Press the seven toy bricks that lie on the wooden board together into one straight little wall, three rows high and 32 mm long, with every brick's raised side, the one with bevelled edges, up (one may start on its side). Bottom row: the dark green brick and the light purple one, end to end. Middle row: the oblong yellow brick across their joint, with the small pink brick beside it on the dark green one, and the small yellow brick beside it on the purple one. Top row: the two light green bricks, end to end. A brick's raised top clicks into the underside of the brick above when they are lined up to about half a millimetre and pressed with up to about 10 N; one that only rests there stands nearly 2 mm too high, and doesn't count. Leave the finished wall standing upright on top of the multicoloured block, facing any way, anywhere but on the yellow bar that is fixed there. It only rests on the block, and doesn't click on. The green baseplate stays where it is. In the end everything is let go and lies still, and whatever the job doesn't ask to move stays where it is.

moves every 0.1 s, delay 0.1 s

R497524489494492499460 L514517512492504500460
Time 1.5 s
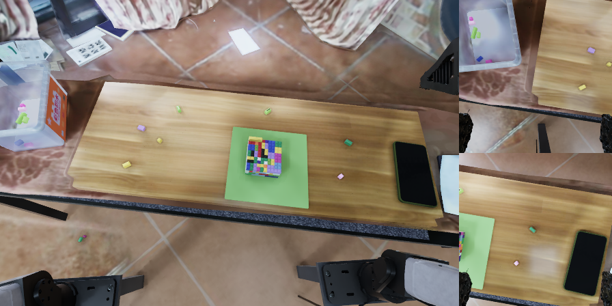C565 R583567310496590543600502506094 L407566301499589545600499504094

R495547477489483498460 L527534525483508500460
R493567470484476497460 L535553533476511501462
R492568471486472496474 L532561532473509502482
R493566477489470495485 L527559525475508504491
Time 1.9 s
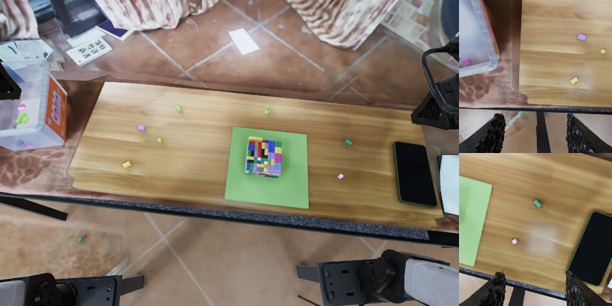C565 R582585303493596525598503519039 L417579309505596528600498492043

R493566480490469495500 L526556524476508506500
R492567481490469493500 L527555524477509507500
R491567481491468491500 L527557524476510507500
R491554491492471490500 L529557522477510508500
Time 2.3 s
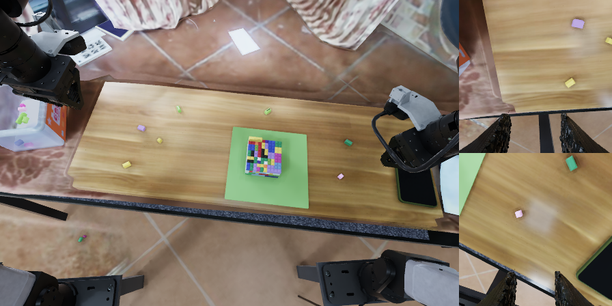C565 R580608294491599506589506545030 L427600320502600501598498480038

R494541501494475490500 L530556520477511509500
R495530509497484492500 L523544508480509509500
R495527508499491494500 L515533496483508509500
R496523503499496496500 L505521486485504507500
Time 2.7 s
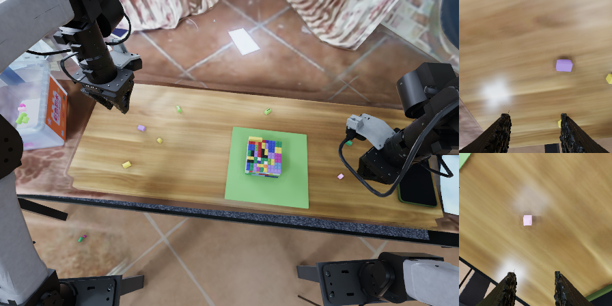C565 R576622294497600499577503563030 L438621330496599484595499468038

R497520501499498497500 L502516487487502506500
R498516500 L502515488489501505500
R498513498 L503516487490500504500
R499509496 L503512486489500504500
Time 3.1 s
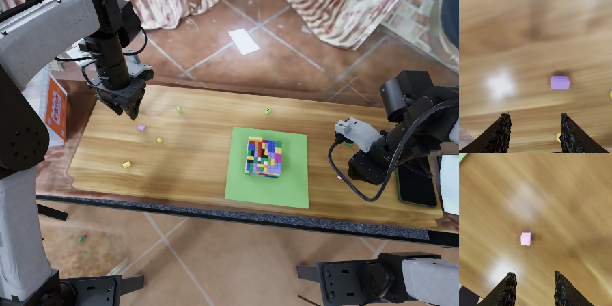C565 R575627296499600501575501566030 L440627331492597479594500466038

R500506494 L502509487488500504500
R501505493497501499500 L500506488489500504500
R501504492497501499500 L498502485490500504500
R501504492496501499500 L498498482490499504500
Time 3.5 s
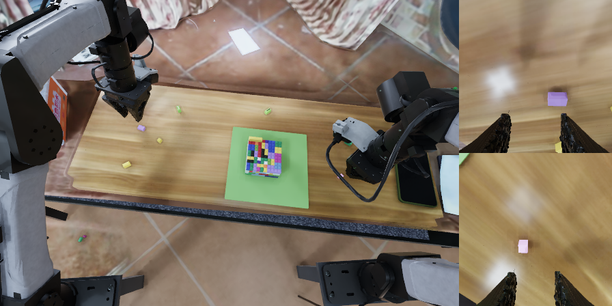C565 R574628297499600502575500566030 L441630332492597476594500465038

R501504491496501499500 L498497483491499504500
R501504491496501499500 L498497483491500504500
R501504491496501499500 L498498483491500504500
R501504491496501499500 L498498483491500504500
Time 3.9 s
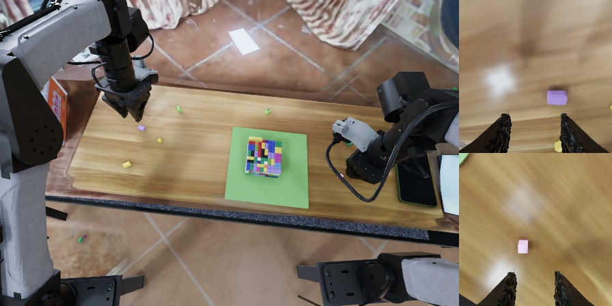C565 R574628297499600502575500566030 L441630331491597475594500466038

R501504491496501499500 L497498484491500504500
R501503492496501499500 L497498484491500504500
R501502493497501499500 L497498484491500504500
R501501494 L497499484491500504500
R501501495 L497499483491500504500
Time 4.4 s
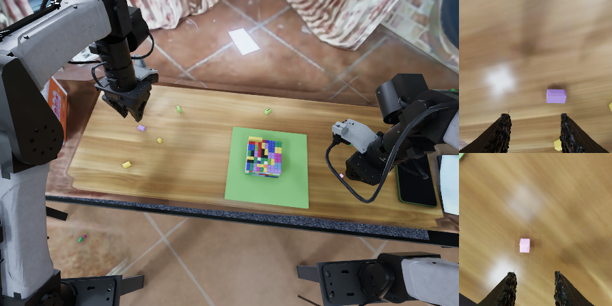C565 R574629296499600501575500566030 L441630331491597475594500466038

R501501495 L497500484491500504500
R500500495 L497500484491500504500
R500500495 L497500484491500504500
R501500495 L497500484491500504500
R500500496 L497499484491500504500
R500500495 L497499484492500503500
R500500496 L497497486493500502500
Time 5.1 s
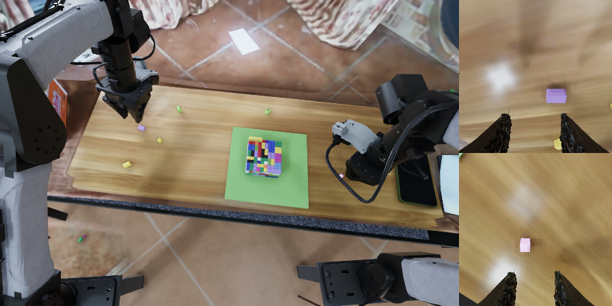C565 R574629296499600501575500566030 L441630331490596473594500465038

R501500496 L497496487494499502500
R501500496 L497497488495499502500
R500500495 L497497488495499502500
R500500495 L497497488495500502500
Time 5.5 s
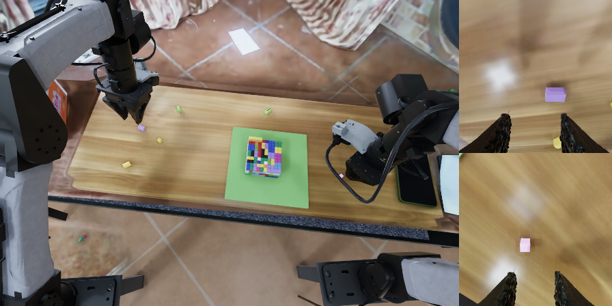C565 R574629296499600501575500566030 L441630330490596473594500466038

R500500496 L497497488495500502500
R501500496 L497497488495500502500
R501500496 L501502488495500502500
R500500496 L503507488495499502500
R500500496 L505510488495499502500
R500500496 L503510489495499501500
R501500495 L503511491495499501500
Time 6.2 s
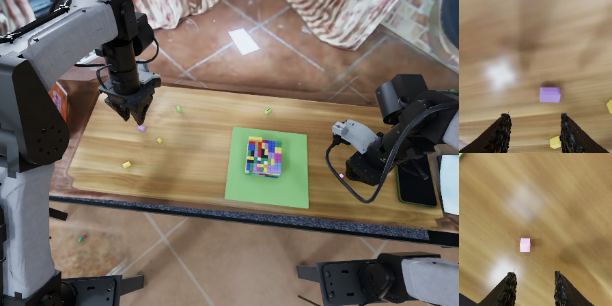C565 R574629296499600501575500566030 L442631329489595472594500466038

R500500496 L503512493496499501500
R500500496 L504514493496499501500
R500500496 L505513494497499500500
R500500496 L505513494
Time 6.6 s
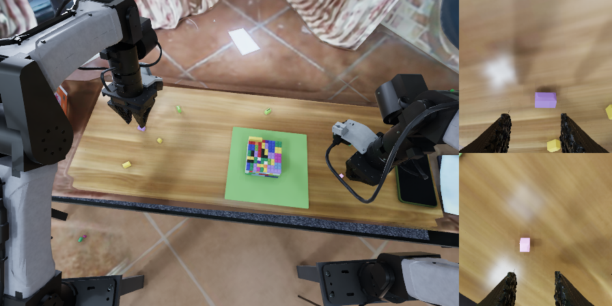C565 R574629296499600501575500566030 L443633329489595470594501466038

R500500496 L504513494
R500500496 L504511495
R500500496 L503509495
R500500497 L502508495
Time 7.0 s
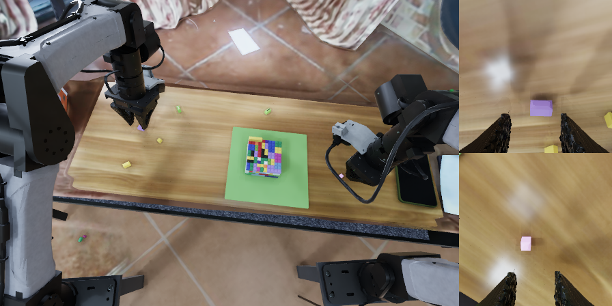C565 R574629296499600500575501566030 L444635328488595470594501466038

L502507495
L502507494
L502507494497499500500
L502507494497499500500
L502506494497499500500
L502506494497499500500
L501506494
L501506494
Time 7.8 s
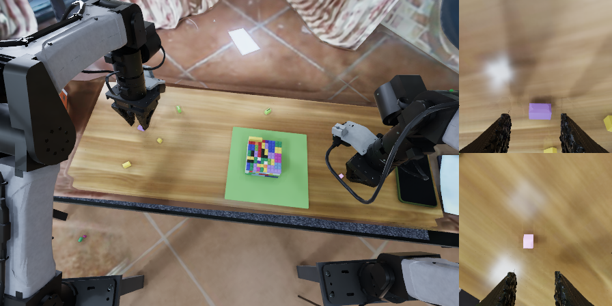C565 R574629295500600499575501566030 L444635328488595470594501466038

L501506494
L501506494
L501506494
L502505495
L502504496
L501502498
hold
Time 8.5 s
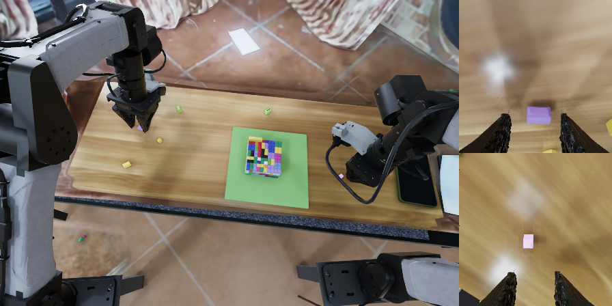C565 R574629295500600499575501566030 L444636328488594468594501467038

hold
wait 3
L501500499500500499462
L501500499500500499462
L501499500500500499485
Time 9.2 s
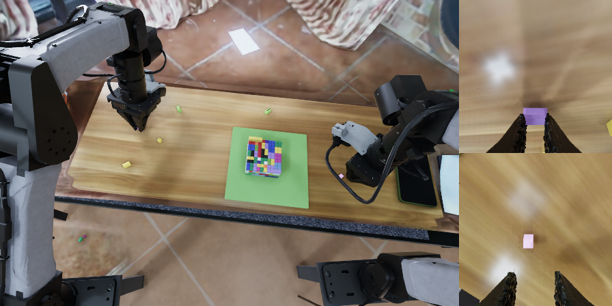C565 R574629295500600499575501566030 L444637327488594468594501467015

L501499500500500499487
L501499500500500499487
L501499500500500499487
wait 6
L501486500502500499490
L501473500504500498490
L501456501508500497490
L501438501512500497490
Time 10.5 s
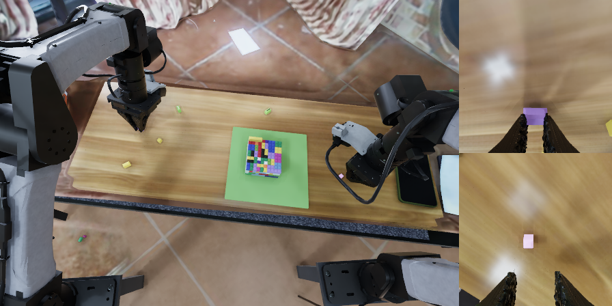C565 R574629295500600499575501566030 L444636327488594468594500467014

L511430487526488495490
L521430471538476493490
L533446460548467493490
L545460474559462494490
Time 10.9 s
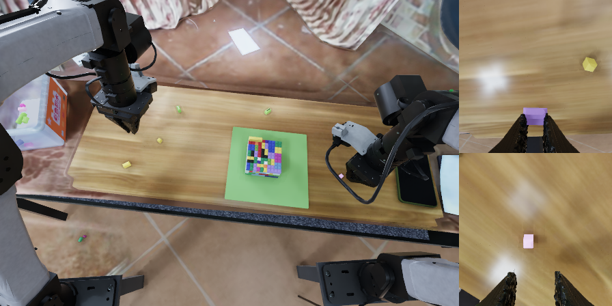C565 R574629295500600499575501566030 L447622315493598483597503478014

L548480486563458498490
L544490491565454501490
L538498497566450505490
L532500498569448507490
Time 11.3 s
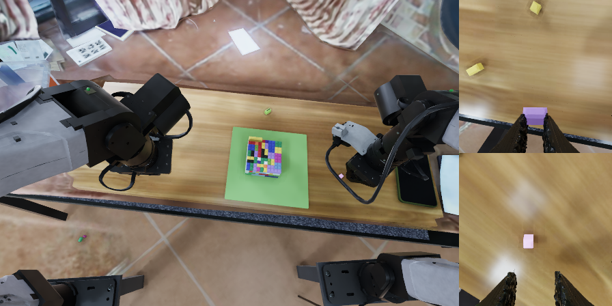C565 R574629295500600499575501566030 L462621296486595528599513506014

L514503517564452508490
L497511528558456510490
L490506534546469506490
L489494533534482500490
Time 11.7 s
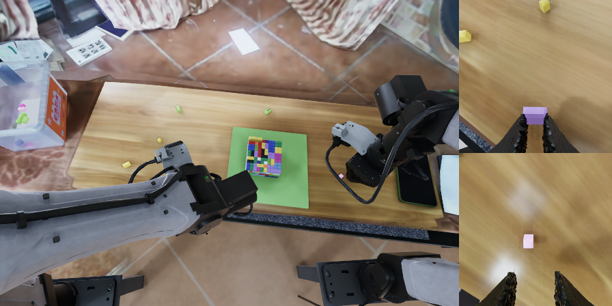C565 R574629295500600499575501566030 L469633294456570556586516548014

L493486528525492498490
L496491525518496498490
L496495520514498500490
L496497516511499501490
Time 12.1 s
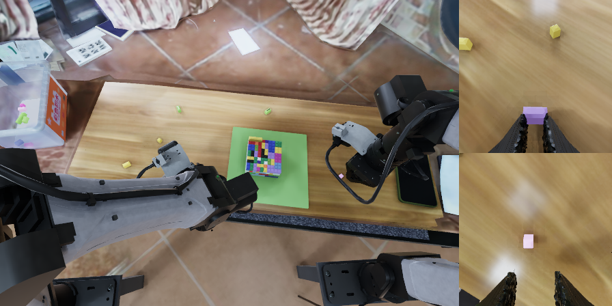C565 R574629295500600499575501566030 L467635298450561562580506559014

L496494514510500502490
L497491513510500502490
L496489512509500503490
L496489512508500503490
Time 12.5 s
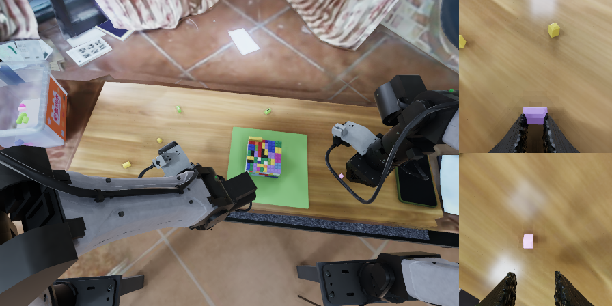C565 R574629295500600499575501566030 L467636299451561563580504559014

L496489512508500503490
L496489511508500503490
L496489511508500503490
L496489511508500504490
L496489511508500504490
L496489511508500504490
L496489511508500503490
L496489511508500503490
L497490510507500503490
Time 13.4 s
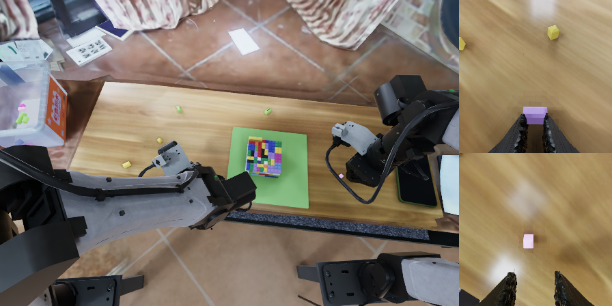C565 R574629295500600499575501566030 L467636300450560563580503560014

L497491509507500503490
L497491509507500503490
L497491509506500502490
L498490508506500502490
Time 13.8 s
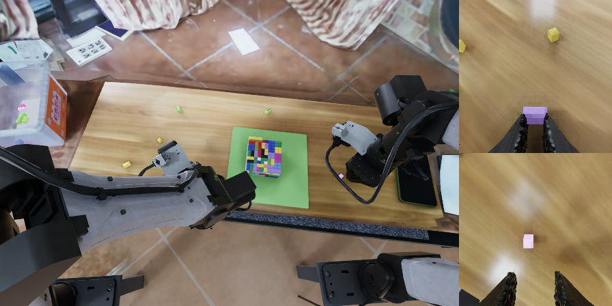C565 R574629295500600499575501566030 L467636300450559563580504560014

L498490508506500502490
L498490508506501502490
L498490508506501502490
L498490508506500502490
L498490508506500502490
L498490508506500502490
L498490508506500502490
L498490508506500502490
L497492509506500502490
L497496509506500502490
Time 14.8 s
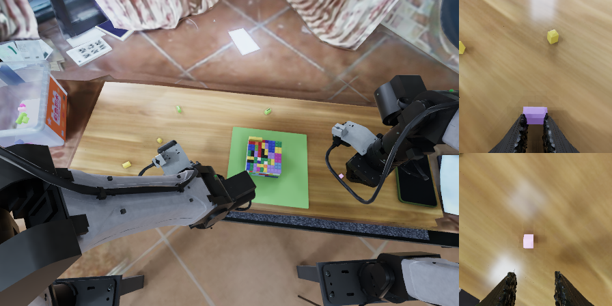C565 R574629295500600499575501566030 L466636301450558564580503560014

L498499508504501501490
L499502506503501501490
L498502504
L498502504
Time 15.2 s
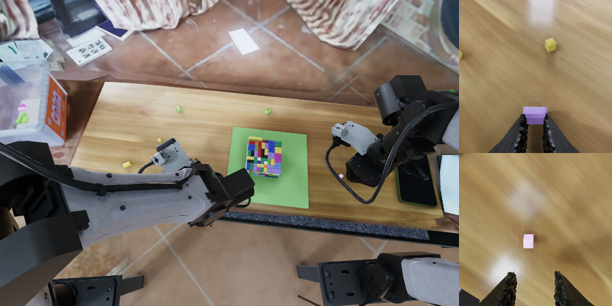C565 R574629295500600499575501566030 L466636302450556565580501560014

L498501503
L498500503
L498500502501501503490
L498500502501501503490
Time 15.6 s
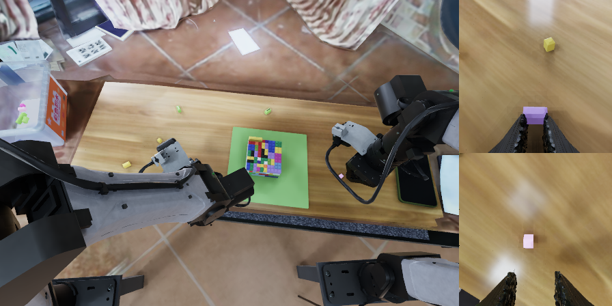C565 R574629295500600499575501566030 L466636303450556566580501560014

L498500502
L498499502
L499499502
L499499502
L499499502
L499499502
L499499502
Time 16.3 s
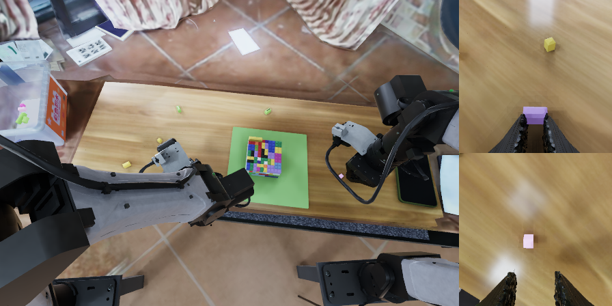C565 R574629295500600499575501566030 L466636303449556566580501560014

L499499502
hold
hold
L500499501501500500518
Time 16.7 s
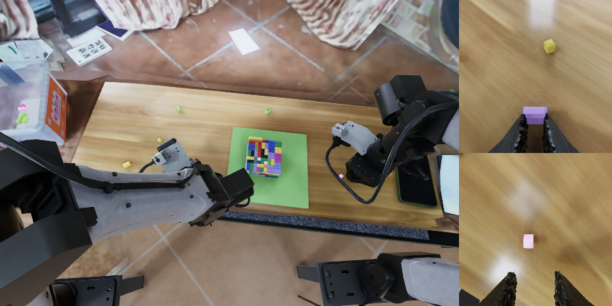C565 R574629295500600499575501566030 L466636303449555566580502560014

L500499501501500500518
L500499500501500500515
hold
hold
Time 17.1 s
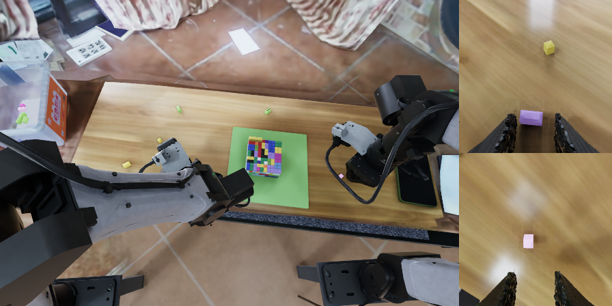C565 R574629295500600499575501566030 L466636303449554567580502560030

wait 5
R498507501 L500494500500500499510
R495514501 L500487500500500499510
R494518502 L500476500500500499505
R494519506501500500500 L500465500
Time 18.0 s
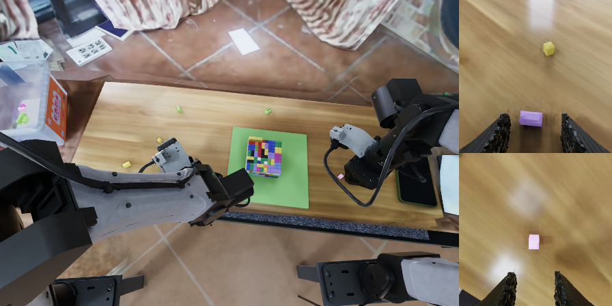C565 R574631294500600497575502566030 L466636303449554567580502560039

R495515509 L496455500494510496500
R496512510503500500500 L494450501489520492500
R498507509503501500500 L488454500484528490500
R499505508503501500500 L492464501480533490500
